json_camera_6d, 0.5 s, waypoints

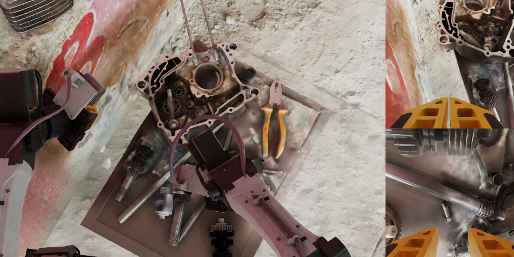R 63 133 1031, 0 21 98, 16 -97 20, 26. L -198 -35 910, 46 -23 86, 71 68 -20, 0. Camera 1083, 0 -28 -96
{"right": {"position": [0.063, 0.133, 1.031], "rotation": [-0.987, -0.161, 0.030, 0.164, -0.965, 0.203], "gripper": 0.026}, "left": {"position": [-0.198, -0.035, 0.910], "rotation": [0.537, -0.699, -0.472, 0.708, 0.678, -0.197], "gripper": 0.000}}

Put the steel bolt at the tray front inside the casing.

{"right": {"position": [0.070, 0.140, 1.036], "rotation": [-0.996, -0.084, 0.029, 0.088, -0.980, 0.176], "gripper": 0.026}, "left": {"position": [-0.198, -0.035, 0.911], "rotation": [0.537, -0.699, -0.472, 0.707, 0.678, -0.199], "gripper": 0.000}}
